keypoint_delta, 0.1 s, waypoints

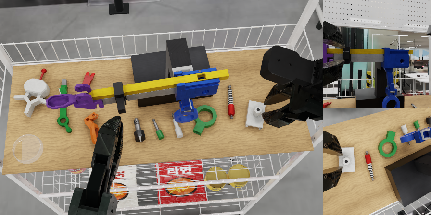R 220 702 332, -29 93 23, 26 -15 95, 20. L -74 570 238, 19 -4 98, 1 100 4, 24. Camera 774, 0 90 43, 100 0 0

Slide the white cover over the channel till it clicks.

R495514501498501499500499507 L499499501502507500501498500
